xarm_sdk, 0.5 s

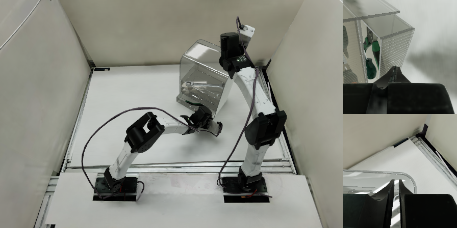R 515 -273 346, 80 -50 -32, -54 -84 -5, 7. L 373 -132 36, 59 -49 -64, -63 22 -75, 0. Camera -184 13 956, 53 2 -85, 0 -100 -3
right.set_servo_cartesian([514.6, -272.7, 345.5, -171.8, -71.2, -40.6])
right.set_gripper_position(65)
left.set_servo_cartesian([372.9, -132.1, 36.4, -130.8, -10.3, -121.0])
left.set_gripper_position(0)

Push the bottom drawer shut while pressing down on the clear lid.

right.set_servo_cartesian([511.5, -270.7, 331.0, -178.4, -69.1, -33.1])
right.set_gripper_position(59)
left.set_servo_cartesian([407.6, -154.6, 36.7, -131.5, -10.4, -122.0])
